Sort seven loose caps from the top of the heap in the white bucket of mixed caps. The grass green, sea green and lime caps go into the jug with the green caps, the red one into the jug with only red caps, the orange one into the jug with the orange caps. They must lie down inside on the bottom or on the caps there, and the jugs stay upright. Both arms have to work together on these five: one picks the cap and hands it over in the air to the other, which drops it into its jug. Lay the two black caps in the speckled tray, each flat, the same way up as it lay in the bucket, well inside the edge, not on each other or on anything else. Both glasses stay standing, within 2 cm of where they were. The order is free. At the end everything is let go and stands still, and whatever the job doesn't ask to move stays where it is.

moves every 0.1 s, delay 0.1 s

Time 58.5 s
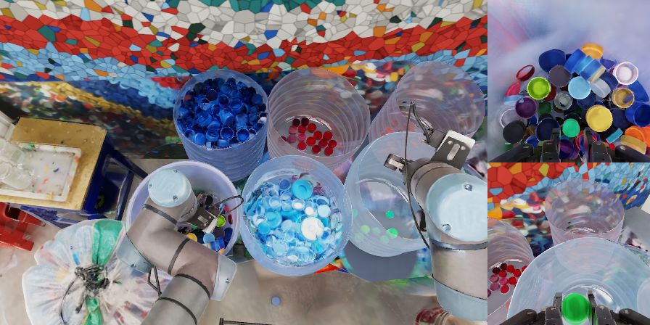C567 R591658315528582550588499453029 L463721296500600500448500415030

R518509502
R517508502
R514507502
R512507501
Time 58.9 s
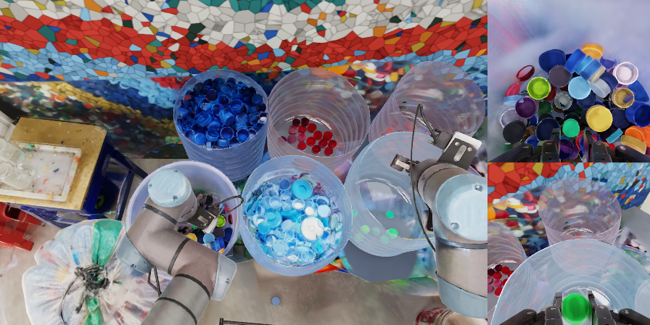C567 R595660315528582550588499453029 L463721296500600500448500415030

R511507501
R509507501
R508507501
R508507501
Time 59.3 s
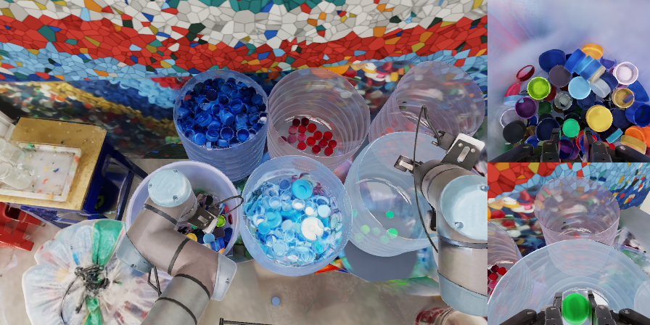C567 R597662316528582550588499453029 L463721296500600500448500415030

R507506501
R506505501
R506505500
R505504500
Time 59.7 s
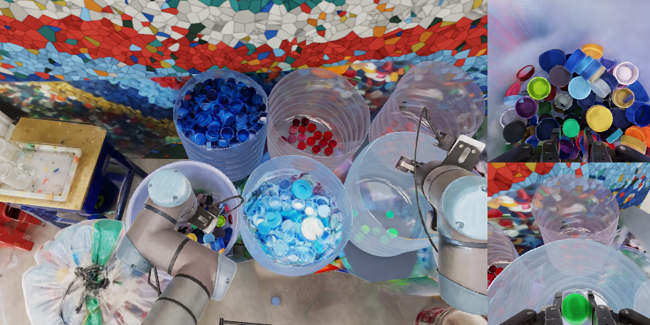C567 R599664316528582550588499453029 L463721296500600500448500415030

R505504500
R504503500
R504503500
R504502500
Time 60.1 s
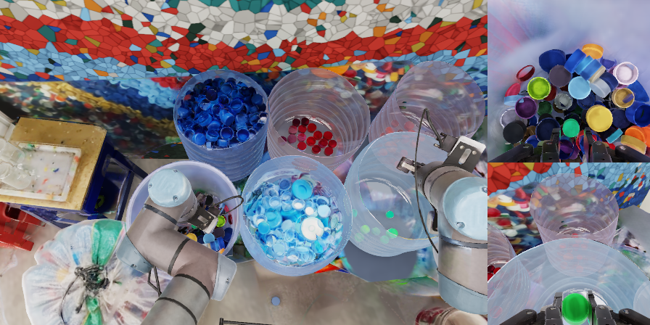C567 R600665316528582550588499453029 L463721296500600500448500415030

R504502500
R503502500
R503502500
R503502501
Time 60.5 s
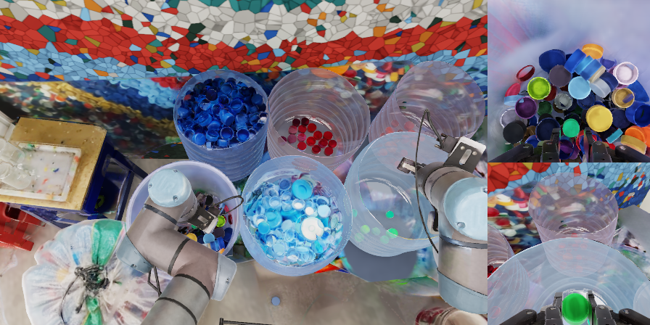C567 R601666316528582550588499453029 L463721296500600500448500415030

R503502501
R503502501
R504503500
R503503500
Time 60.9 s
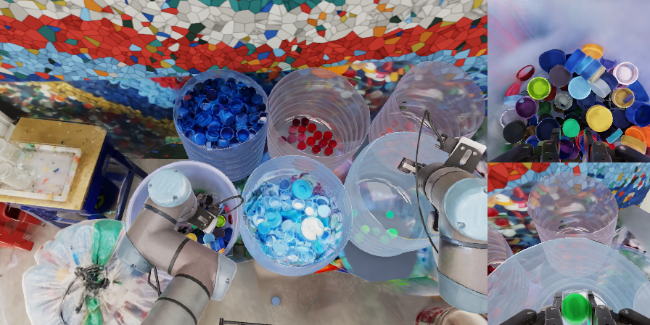C567 R601667316528582550588499453029 L463721296500600500448500415030

R503502500
R502501500
hold
hold
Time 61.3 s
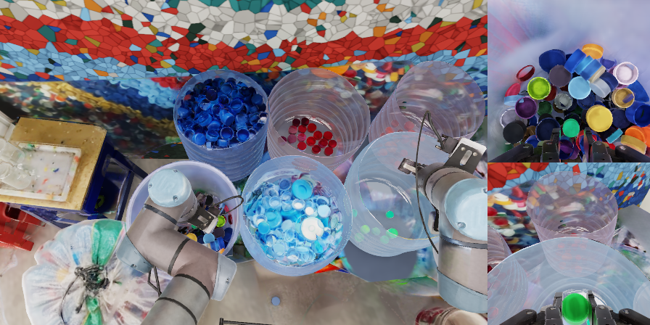C567 R602667316528582550588499453029 L463721296500600500448500415030

hold
R501499500500500500521 L504504498500497500500
R501499500500500500521 L508508496500494500500
R500499500500500500521 L508508496500494500500
R500500500500500500521 L510512494499492500500
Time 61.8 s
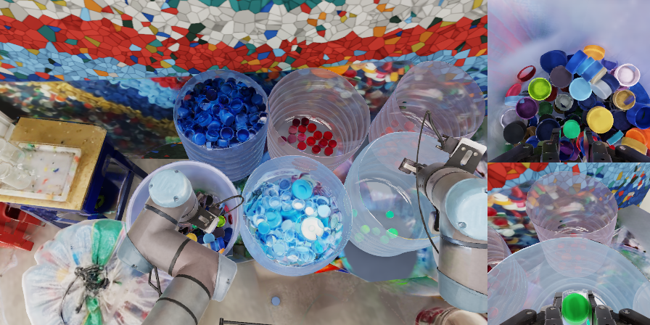C567 R602667316528582550588499453030 L463722296500600500450500414030

R500500500500500500518 L511513493499491500500
L509514494499493500500
L507514496500495500500
R496495500 L504514497500497500500
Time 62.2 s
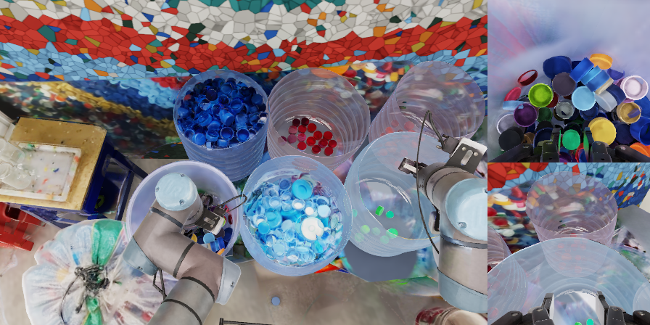C567 R602667316528582550588499453050 L466724295500600500455500410030

R492490499 L502514498
R488486499 L501514499
R485484498500500501500 L501514499
R483484498499500503500 L500513499
